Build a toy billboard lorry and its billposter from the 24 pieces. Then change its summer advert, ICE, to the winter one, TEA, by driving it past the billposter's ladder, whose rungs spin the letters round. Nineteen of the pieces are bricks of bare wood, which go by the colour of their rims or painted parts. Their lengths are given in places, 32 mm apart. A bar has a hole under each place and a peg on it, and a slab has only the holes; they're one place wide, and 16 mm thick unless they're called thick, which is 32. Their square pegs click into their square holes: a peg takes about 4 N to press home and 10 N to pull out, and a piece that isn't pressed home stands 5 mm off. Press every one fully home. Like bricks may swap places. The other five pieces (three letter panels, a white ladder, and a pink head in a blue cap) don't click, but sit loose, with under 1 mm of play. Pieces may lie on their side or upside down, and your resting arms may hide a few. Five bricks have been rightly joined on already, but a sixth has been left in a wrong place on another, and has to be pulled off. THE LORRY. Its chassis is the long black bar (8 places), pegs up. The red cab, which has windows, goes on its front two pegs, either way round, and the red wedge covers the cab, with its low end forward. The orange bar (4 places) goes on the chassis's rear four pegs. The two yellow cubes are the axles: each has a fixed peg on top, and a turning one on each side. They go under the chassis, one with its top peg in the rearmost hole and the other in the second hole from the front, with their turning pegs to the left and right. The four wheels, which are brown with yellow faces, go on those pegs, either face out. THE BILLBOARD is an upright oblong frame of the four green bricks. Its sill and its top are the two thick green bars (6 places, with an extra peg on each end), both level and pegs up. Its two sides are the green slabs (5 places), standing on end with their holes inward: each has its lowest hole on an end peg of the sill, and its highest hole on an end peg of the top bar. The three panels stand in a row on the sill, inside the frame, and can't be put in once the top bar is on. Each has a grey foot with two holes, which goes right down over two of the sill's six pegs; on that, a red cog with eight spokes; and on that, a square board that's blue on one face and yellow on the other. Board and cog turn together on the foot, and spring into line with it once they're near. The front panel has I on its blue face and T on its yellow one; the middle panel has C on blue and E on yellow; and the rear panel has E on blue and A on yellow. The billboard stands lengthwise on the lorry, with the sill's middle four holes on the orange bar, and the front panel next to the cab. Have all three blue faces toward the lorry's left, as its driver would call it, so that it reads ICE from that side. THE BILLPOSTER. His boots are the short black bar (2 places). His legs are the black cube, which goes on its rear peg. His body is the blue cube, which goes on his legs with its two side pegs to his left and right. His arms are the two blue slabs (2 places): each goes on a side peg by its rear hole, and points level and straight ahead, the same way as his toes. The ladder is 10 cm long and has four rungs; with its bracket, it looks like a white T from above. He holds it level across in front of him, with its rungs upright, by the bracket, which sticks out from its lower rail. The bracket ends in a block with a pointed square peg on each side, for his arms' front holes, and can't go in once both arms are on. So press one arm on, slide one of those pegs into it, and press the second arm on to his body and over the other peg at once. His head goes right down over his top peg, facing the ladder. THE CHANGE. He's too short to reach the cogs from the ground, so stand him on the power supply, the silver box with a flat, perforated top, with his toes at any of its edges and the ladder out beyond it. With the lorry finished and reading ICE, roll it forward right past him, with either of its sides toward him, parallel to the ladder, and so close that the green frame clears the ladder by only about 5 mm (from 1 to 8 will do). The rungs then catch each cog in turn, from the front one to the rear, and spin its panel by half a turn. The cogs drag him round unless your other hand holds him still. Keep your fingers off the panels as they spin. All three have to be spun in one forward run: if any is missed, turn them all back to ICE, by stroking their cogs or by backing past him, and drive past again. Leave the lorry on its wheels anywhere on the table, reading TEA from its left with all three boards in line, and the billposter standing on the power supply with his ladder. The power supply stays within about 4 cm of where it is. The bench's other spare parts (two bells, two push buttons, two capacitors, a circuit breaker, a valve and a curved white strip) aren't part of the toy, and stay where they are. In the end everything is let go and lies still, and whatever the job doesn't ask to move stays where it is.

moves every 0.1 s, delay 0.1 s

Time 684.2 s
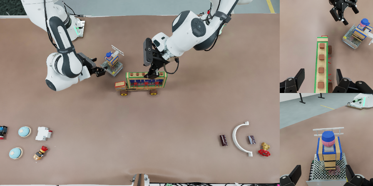C570 R435729388551554567577504437088e385607425 L500693352450587499499501600066e607596438

R514490500501501493500
R511492500501500494500
R507496500500500497500
R503499500
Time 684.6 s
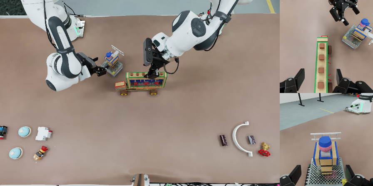C570 R438727388555551567577501436088e385607425 L500693352450587499499500600066e607596438

hold
hold
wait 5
R505505507500501500500 L496508500
R510509513500503500500 L492516500
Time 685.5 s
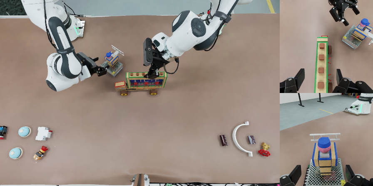C570 R438727388555550567577500436088e386607425 L500693352450587499499501600066e607596437

R510509513 L492516500
R510513517 L488519499
R509513517499503501500 L486519498
R508513516498503501500 L484518497
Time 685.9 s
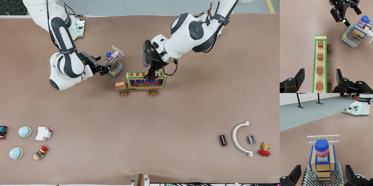C570 R442729391557549566576500435088e387607425 L499698352451587500500500600066e606597435

R504510513498502501500 L486513497
R503509511e493495503 L487511497
R503507510e492495503 L488509497
R503506509 L489509497
